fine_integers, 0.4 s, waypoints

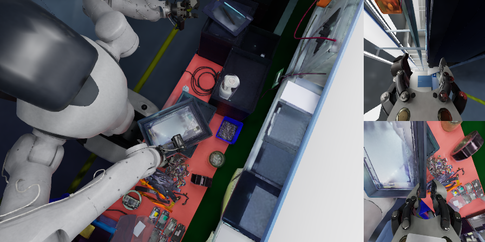R 337 -41 238, 19 25 -95, 80 -60 0, 25. L 100 719 245, 89 47 -1, 0 0 -100, 71. Camera 417 -51 1098, -11 21 -97, 88 47 0
33728,-4099,23810,-26491,-13347,-4326,2548,10011,71922,24471,-14056,8476,-8450,7130

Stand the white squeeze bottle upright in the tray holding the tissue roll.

33707,-4089,23813,-26487,-13348,-4326,2646,9783,65822,16009,-18558,6155,-9247,7198
